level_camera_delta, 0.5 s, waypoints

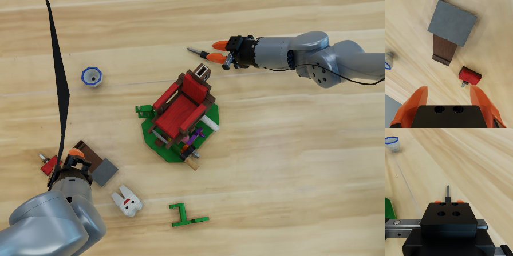R 48 719 415, -73 58 36, 44 0 90, 26. L -248 670 131, -35 78 51, -43 35 -83, 54. Camera 756, 0 95 30, 100 0 0

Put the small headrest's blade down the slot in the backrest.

R500500500500500500501 L445547500483527548501
